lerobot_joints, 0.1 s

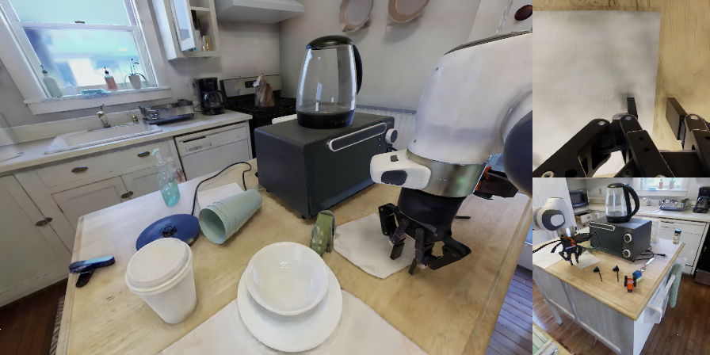R joints 7 14 -1 -148 -2 163 -64, 436 56 17, 1 0 -100, -96 27 -1, 33. Camera 379 410 351, 71 -53 -47, -63 -78 -7
{"j1.pos": 7.4, "j2.pos": 14.5, "j3.pos": -0.5, "j4.pos": -148.3, "j5.pos": -2.5, "j6.pos": 163.1, "j7.pos": -64.4, "grip.pos": 38}

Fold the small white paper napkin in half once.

{"j1.pos": 7.6, "j2.pos": 14.7, "j3.pos": -0.7, "j4.pos": -148.0, "j5.pos": -3.0, "j6.pos": 162.7, "j7.pos": -63.6, "grip.pos": 38}
